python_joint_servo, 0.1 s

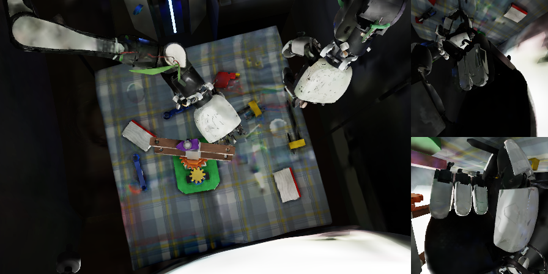R joints -27 -93 62 -101 -44 57, 417 68 9, -16 71 -69, -97 -23 -2, 0, tips 40 86 67, 40 59 73, 22 77 8, 37 76 -6, 51 75 -20. L joints -26 -56 73 -3 80 42, 385 184 241, -52 -69 -50, 79 -17 -59, 20, tips 45 -92 67, 42 -45 68, 27 -70 9, 41 -69 -5, 55 -66 -17. Camera 666 -52 1104, -19 5 -98, 23 97 0
right.servo_j([-0.476, -1.623, 1.085, -1.761, -0.771, 0.992])
right.gripper.move(0.000)
right.move_thumb(0.040, 0.086, 0.067)
right.move_index(0.040, 0.059, 0.073)
right.move_middle(0.022, 0.077, 0.008)
right.move_ring(0.037, 0.076, -0.006)
right.move_little(0.051, 0.075, -0.020)
left.servo_j([-0.453, -0.970, 1.282, -0.049, 1.398, 0.741])
left.gripper.move(0.020)
left.move_thumb(0.045, -0.092, 0.067)
left.move_index(0.042, -0.045, 0.068)
left.move_middle(0.027, -0.070, 0.009)
left.move_ring(0.041, -0.069, -0.005)
left.move_little(0.055, -0.066, -0.017)

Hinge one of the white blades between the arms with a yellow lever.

right.servo_j([-0.474, -1.623, 1.085, -1.757, -0.770, 0.988])
right.move_thumb(0.040, 0.087, 0.067)
left.gripper.move(0.027)
